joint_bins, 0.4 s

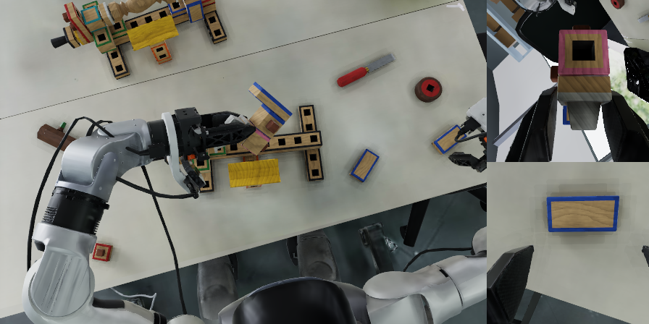R joints -29 -85 28 47 26 24 70, 210 -439 50, 24 9 -97, 40 -92 1, 81. L joints -127 64 -117 13 42 -41 51, 288 0 277, 2 -97 -24, 65 19 -73, 31. Camera 146 32 834, 16 -4 -99, -22 -98 0

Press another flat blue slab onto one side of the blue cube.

120 142 132 138 122 125 122 255 128 128 128 128 128 128 128 0
